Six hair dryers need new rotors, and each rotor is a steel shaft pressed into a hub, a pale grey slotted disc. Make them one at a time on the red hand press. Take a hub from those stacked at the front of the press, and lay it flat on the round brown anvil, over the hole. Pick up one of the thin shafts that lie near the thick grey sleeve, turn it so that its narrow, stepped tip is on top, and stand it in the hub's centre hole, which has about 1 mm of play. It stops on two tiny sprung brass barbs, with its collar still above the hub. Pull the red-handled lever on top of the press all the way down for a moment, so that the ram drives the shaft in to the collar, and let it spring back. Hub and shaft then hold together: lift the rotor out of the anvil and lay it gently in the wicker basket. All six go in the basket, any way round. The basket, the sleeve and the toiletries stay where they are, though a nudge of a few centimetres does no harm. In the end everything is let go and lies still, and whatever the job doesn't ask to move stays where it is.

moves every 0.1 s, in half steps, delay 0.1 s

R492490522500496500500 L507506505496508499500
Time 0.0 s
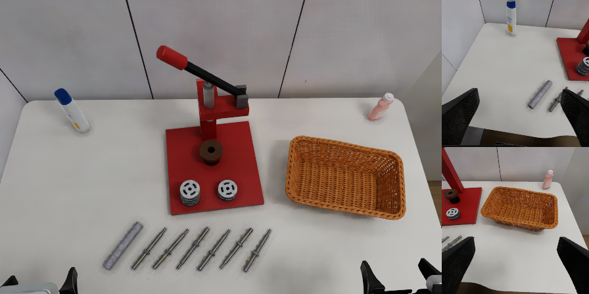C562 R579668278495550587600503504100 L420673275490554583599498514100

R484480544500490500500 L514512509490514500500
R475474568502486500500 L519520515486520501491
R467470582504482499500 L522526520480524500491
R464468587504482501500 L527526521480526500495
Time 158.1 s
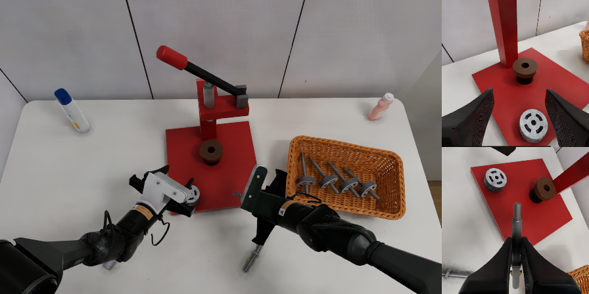C562 R518698321454572552538463585010 L477700335544540581587503451063

R509450545515532544491 L511546471492508502500
R505456534513522534491 L508534478494506501500
R502458530514518528491 L507528482494504501500
R501462528513516526491 L505524483
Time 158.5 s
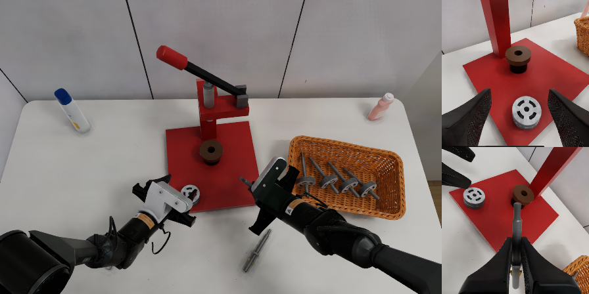C562 R520694326451561563558469575010 L478705332546543578586502448069

R503464528513516524491 L503524485
R505468526511514522491 L501522485496502501500
R505472524510514520491 L502522487496502501506
R504474522508512519491 L503524485494504501506
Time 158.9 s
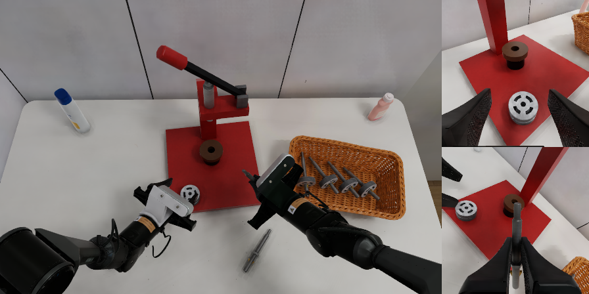C562 R520691329450553569565471570010 L479707330547544577585501447070

R504474520510512518491 L503526483494504503500
R503476518507510517491 L503522485496504503500
R503480514506508511490 L502518487
R502482512505506507490 L502514491
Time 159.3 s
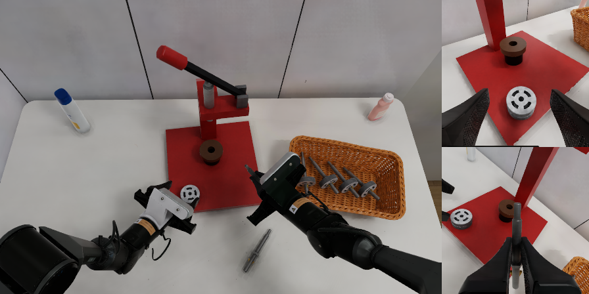C562 R521690331450548572570474566010 L479709329547545576584501447074

R502484510505504505490 L503512493
R500484508505502505490 L503510493
R500484508505502505490 L501510494
R499486506505502505490 L501508496
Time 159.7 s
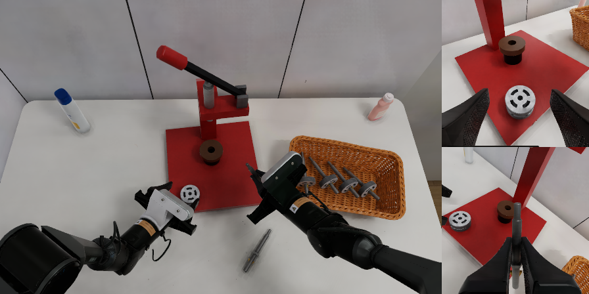C562 R521689332450547573572475565010 L479710328548545575584501446074

R499490504 L499506496
R498492502
hold
hold
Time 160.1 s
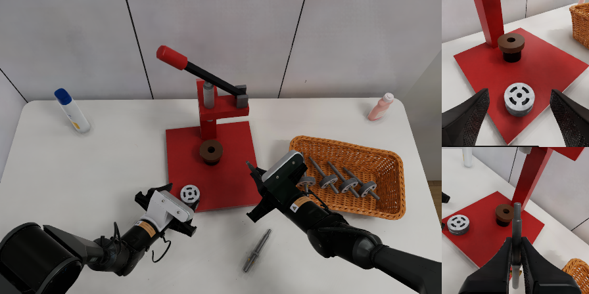C562 R521688332450545574572474564010 L479711327548546575584501446074

hold
R498498500 L509510513
R498498502 L517520525
L523528536500498498500
R497498505 L527528542
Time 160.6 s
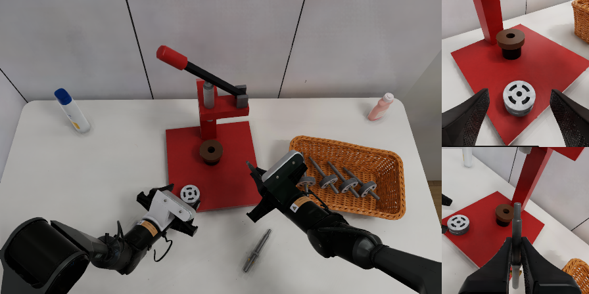C562 R521688332450545574572475564010 L480714329547547574584501446074

R497500505 L519524533
R497500505500500502490 L512520522
R497500507 L507516515
R495498507 L504514511
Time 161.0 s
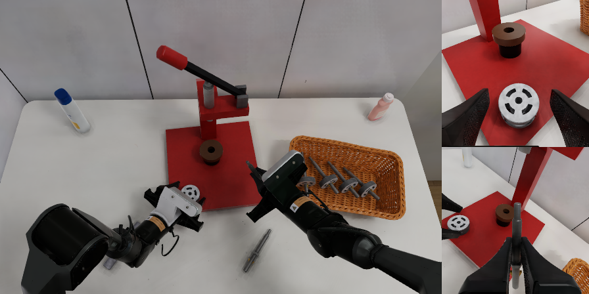C562 R521688332450545574573475564010 L482720332547548574584501446074

R495498507502500502490 L504506509504498497487
R495498507 L504498509504498497487
R495498507 L504492509502500498460
R495498507 L504492509502500498460
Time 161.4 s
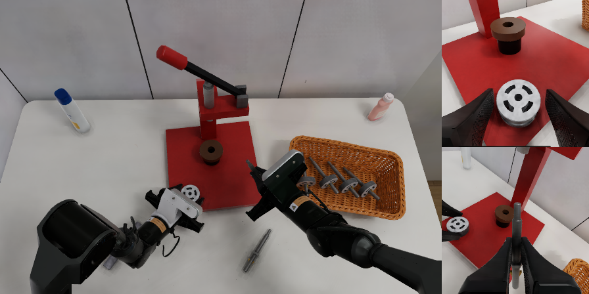C562 R521688333450544574573476564010 L483722332547547574584501446056

R493498507502498502490 L504492509502500498460
R495498507 L502492510502498498460
R495498507 L502472508502498498460
R495498507502500502490 L499450506
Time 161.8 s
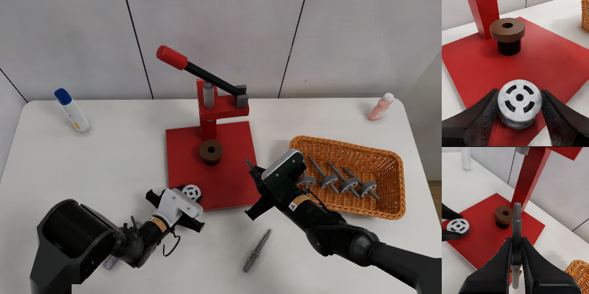C562 R520688334449544574573477564010 L483722333547547574584501446050

R495498507 L506428519
R497498505 L510414533504496497490
R497498505 L510426533
R497498505 L518450548
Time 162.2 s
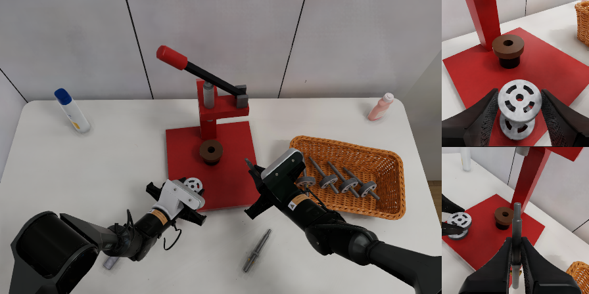C562 R520688334449543575574477564010 L485713335548547574584500446050

R497498505500500502490 L523470565502494500490
R497498505 L527478576502494500490
R497500505 L530488580502494502490
L530498582
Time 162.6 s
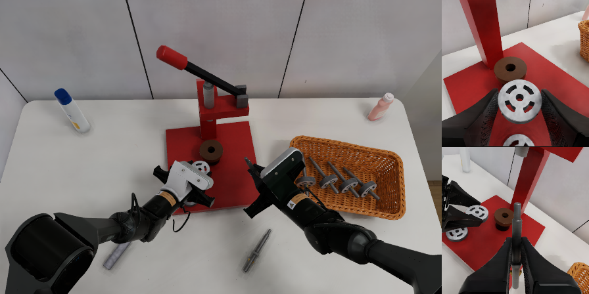C562 R519688335449543575574477563010 L490707345547546576585500447050

L530500578
R498500502502498502490 L527500574
L526500570
R498500502 L520502551
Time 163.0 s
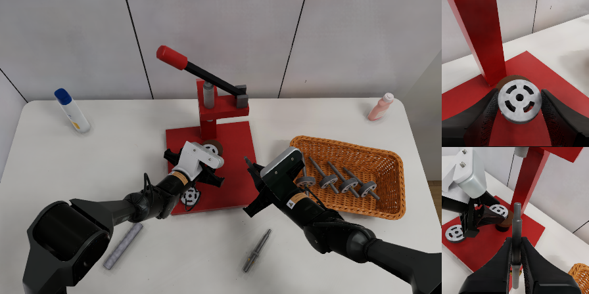C562 R519688335449542575574477563010 L495709358545547576586500449050

R498502502 L512506530
R498502502500500502490 L503506514
L502506508
R497500505 L501502506
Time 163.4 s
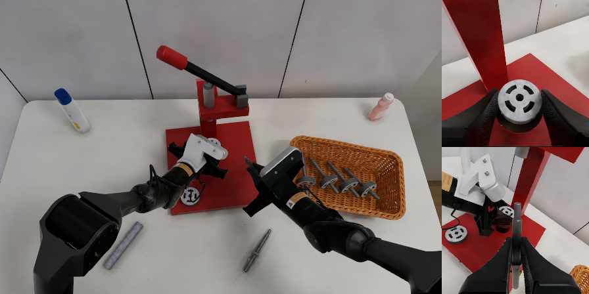C562 R519688336448541575574478563010 L496711362544548576586500450050

R497500507501500504490 L502500508
R495500507 L502492508506500497490
R495498507 L499492506
R495498507501500504490 L499492506504500497518
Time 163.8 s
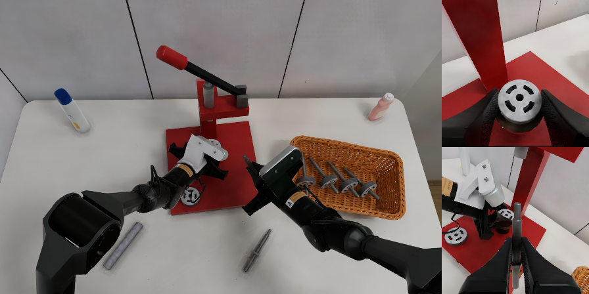C562 R518688336448541575574479563010 L497713362544548576586501449050

R496498509 L499492506504500497518
R496498509501500504490 L489486488504500497515
R496498509503500504490 L478482470
R485500525505502513490 L461478449500500500493
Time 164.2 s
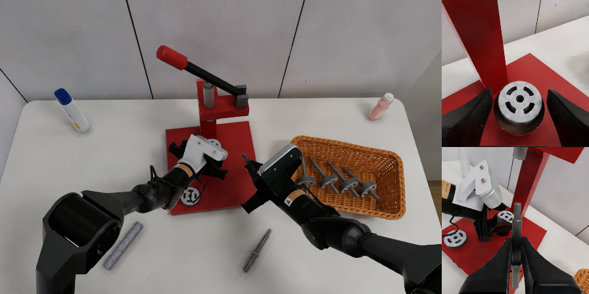C562 R518688337447540575575480563010 L496712362545546576586500449066

R474500542506502521490 L451472436500500500493
R470498547507502523490 L452472442
R467496549509502525490 L448474443502498500483
R466496554509502527490 L440476443502498500483
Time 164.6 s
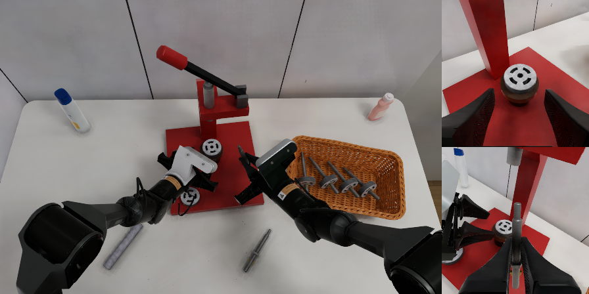C562 R514689344445533577577485562010 L490708352545547576586501449056

R469496551509502527490 L442478446502500500491
R462496556510502529490 L458484461
R456496558510502529490 L475488474
R463496548509502523490 L485492485
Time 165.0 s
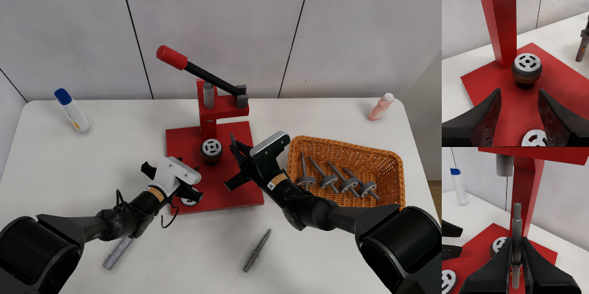C562 R508690353442521579580494560010 L481706345545546577586501449043

R465496538505502517490 L489492486500500500494
R465494531504502511490 L487494488500500500494
R464494525504500509490 L487494488
R469496520502500508490 L489496488
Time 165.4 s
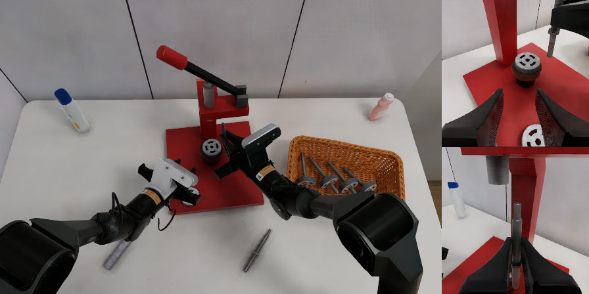C562 R502691360441514580581499559010 L480705344545546577586501449038

R482496512 L492496491
R483496509 L492496491
R485498507 L492496491
R483500507 L490496490
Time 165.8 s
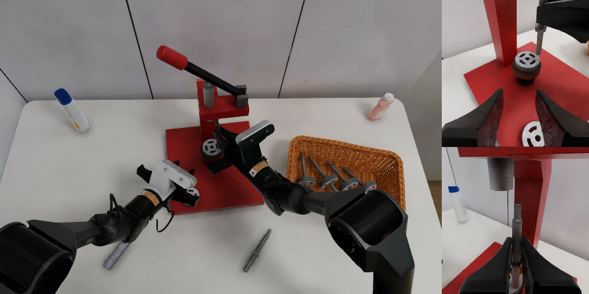C562 R499690362441511580580500560010 L480704343545546576586501449038

R483502505 L490496492
R481504506 L490496492
R481502508 L490496492
R487502505 L492496491
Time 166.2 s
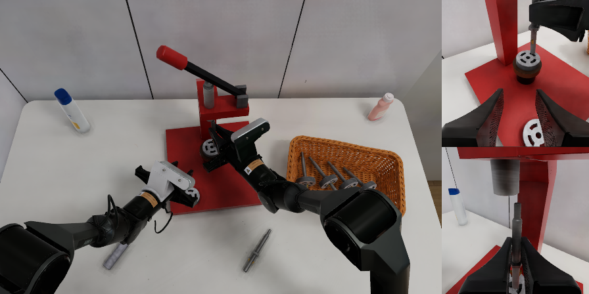C562 R496690364441510580580501560010 L479704342545546576586501449038

R494502501 L495496493
L495496495
L495498495
R498504498 L497498494
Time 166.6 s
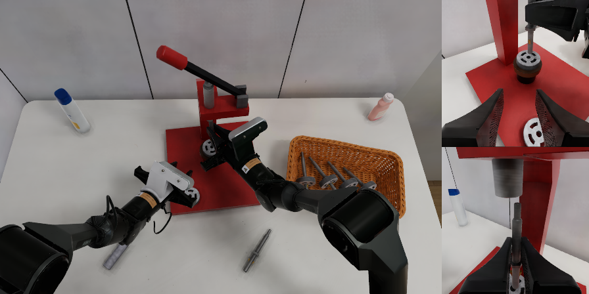C562 R495690364441511580580502559010 L478704342545546576586501449038

L497498496
hold
hold
hold
